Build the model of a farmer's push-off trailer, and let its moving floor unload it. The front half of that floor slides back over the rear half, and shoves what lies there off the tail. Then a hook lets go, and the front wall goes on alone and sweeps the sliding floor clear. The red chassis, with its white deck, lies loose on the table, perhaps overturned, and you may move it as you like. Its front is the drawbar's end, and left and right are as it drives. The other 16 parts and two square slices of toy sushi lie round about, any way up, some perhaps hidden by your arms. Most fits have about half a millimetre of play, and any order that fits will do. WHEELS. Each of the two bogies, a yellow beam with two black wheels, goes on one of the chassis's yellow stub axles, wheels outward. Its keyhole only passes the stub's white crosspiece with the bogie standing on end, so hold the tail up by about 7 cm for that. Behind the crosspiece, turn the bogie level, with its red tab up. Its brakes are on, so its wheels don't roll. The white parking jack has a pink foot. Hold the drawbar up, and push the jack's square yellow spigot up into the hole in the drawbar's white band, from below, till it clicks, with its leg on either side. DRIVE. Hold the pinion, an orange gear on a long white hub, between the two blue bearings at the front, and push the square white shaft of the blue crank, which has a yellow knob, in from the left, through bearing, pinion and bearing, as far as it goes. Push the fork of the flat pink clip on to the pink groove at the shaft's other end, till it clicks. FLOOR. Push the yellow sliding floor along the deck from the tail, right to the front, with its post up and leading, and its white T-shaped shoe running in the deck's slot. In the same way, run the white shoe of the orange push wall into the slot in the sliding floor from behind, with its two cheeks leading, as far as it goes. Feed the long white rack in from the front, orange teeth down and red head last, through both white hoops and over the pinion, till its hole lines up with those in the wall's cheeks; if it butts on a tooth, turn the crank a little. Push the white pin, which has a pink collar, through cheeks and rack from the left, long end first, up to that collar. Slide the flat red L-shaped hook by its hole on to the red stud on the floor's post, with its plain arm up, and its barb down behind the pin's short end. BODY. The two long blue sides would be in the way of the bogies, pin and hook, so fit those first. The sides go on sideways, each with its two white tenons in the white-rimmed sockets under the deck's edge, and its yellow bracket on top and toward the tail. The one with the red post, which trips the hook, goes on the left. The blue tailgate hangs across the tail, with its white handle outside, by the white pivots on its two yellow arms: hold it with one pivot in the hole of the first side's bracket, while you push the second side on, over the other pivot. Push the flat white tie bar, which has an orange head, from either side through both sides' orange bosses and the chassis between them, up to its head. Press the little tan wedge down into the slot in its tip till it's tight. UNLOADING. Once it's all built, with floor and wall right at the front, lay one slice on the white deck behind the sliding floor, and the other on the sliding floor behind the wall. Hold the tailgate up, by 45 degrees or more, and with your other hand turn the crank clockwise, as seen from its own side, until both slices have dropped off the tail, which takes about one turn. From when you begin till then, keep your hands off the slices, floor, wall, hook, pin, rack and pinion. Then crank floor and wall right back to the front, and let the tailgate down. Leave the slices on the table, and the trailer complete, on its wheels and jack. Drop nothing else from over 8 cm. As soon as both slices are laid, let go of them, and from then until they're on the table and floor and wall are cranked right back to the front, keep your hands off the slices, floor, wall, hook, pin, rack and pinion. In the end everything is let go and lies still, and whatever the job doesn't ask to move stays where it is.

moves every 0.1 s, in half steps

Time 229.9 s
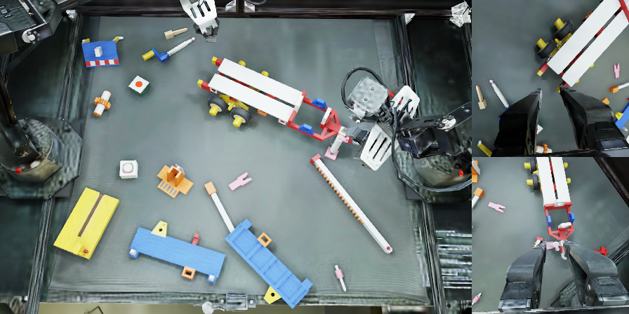C569 R553693342456578545555484582022 L485712404529595487535477409024

R502490503492472502500 L430540542497478525500
R501490502491474501500 L433542540497478525500
R501490502491472501500 L430552539495478526500
R500490500491472501500 L429560540493478527500
